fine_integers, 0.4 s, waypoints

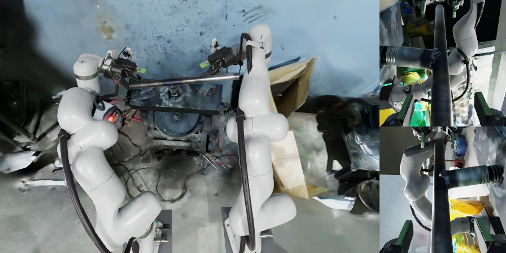R 625 -52 875, -42 90 -13, 16 -7 -98, 82. L 609 201 863, -36 -93 2, -11 7 99, 81. Camera -99 42 1668, 48 -3 -88, -4 -100 1
62496,-5236,87474,-16437,-4706,2428,8186,60943,20147,86330,15040,-3829,-1941,8119

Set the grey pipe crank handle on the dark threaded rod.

done
